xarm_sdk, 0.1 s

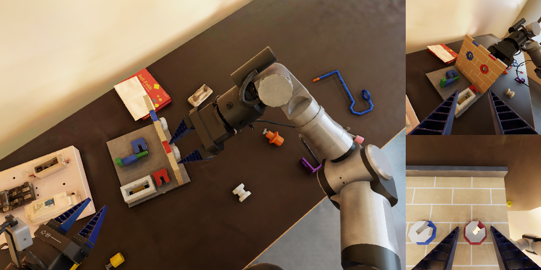R 416 -47 112, -2 80 -61, -100 -4 -2, 53. L 351 156 184, 59 -77 -23, -66 -63 41, 51. Camera 191 -20 810, 32 -14 -94, -39 -92 0
right.set_servo_cartesian([415.7, -47.4, 112.2, -177.8, 52.7, -85.7])
right.set_gripper_position(435)
left.set_servo_cartesian([350.8, 155.6, 184.4, 119.6, -61.6, 10.7])
left.set_gripper_position(416)

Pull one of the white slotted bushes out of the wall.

right.set_servo_cartesian([416.2, -47.3, 112.2, -178.4, 52.8, -86.3])
right.set_gripper_position(105)
left.set_servo_cartesian([351.0, 155.6, 184.4, 119.6, -61.6, 10.6])
left.set_gripper_position(414)
